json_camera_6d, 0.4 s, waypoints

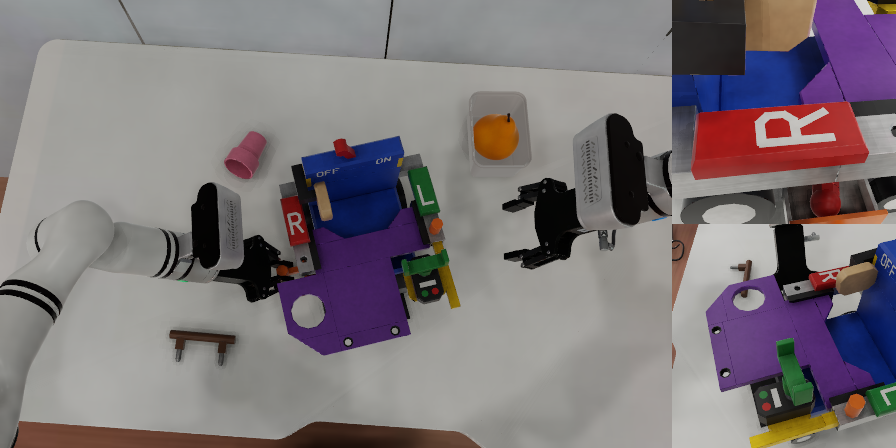R 210 7 743, -50 23 84, 5 -96 29, 55. L -75 68 906, 64 16 75, 11 95 -30, 17. Camera 920, 0 -30 -95
{"right": {"position": [0.210, 0.007, 0.743], "rotation": [-0.866, -0.184, -0.465, 0.047, -0.956, 0.291], "gripper": 0.055}, "left": {"position": [-0.075, 0.068, 0.906], "rotation": [0.764, -0.272, -0.585, 0.109, 0.948, -0.299], "gripper": 0.017}}

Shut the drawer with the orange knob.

{"right": {"position": [0.210, 0.007, 0.743], "rotation": [-0.866, -0.184, -0.465, 0.046, -0.956, 0.291], "gripper": 0.056}, "left": {"position": [-0.046, 0.062, 0.907], "rotation": [0.761, -0.267, -0.591, 0.103, 0.949, -0.296], "gripper": 0.000}}
